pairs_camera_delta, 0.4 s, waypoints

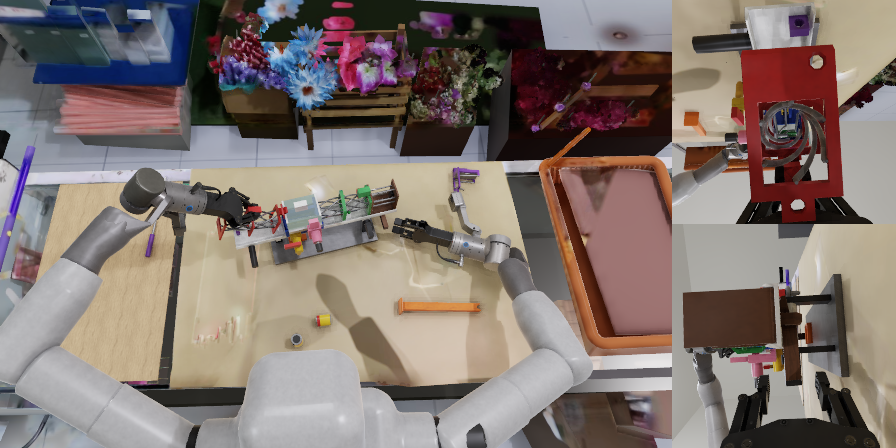R 160 5 1151, -96 -26 13, 2 40 92, 43. L -185 -29 1019, 68 12 72, -25 -89 38, 14. Camera 1125, -1 -40 -92

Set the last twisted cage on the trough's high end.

R: position x=+0 y=+0 z=+0 rotation rx=+0.1 ry=+0.0 rz=+0.0 grip=+1 | L: position x=-3 y=+4 z=+8 rotation rx=+1.0 ry=+6.0 rz=-2.7 grip=-14
